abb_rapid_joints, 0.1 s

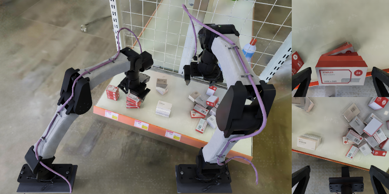R joints 3 93 95 -86 0 5, 301 -296 224, 9 1 -100, -5 -100 -2, 89. L joints -44 143 134 -81 0 -11, 348 -26 75, 0 -1 -100, -55 -84 1, 89. Camera -196 -80 789, 60 0 -80, 0 -100 0
T_ROB_R: MoveAbsJ [2.5,93.2,95.0,-86.4,-0.5,5.4], vmax, fine, tool0;
T_ROB_R: g_MoveTo 89.1;
T_ROB_L: MoveAbsJ [-44.1,142.7,134.3,-80.9,0.2,-10.9], vmax, fine, tool0;
T_ROB_L: g_MoveTo 89.3;

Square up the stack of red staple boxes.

T_ROB_R: g_MoveTo 89.6;
T_ROB_L: MoveAbsJ [-44.1,142.6,130.9,-77.8,0.2,-10.8], vmax, fine, tool0;
T_ROB_L: g_MoveTo 89.6;
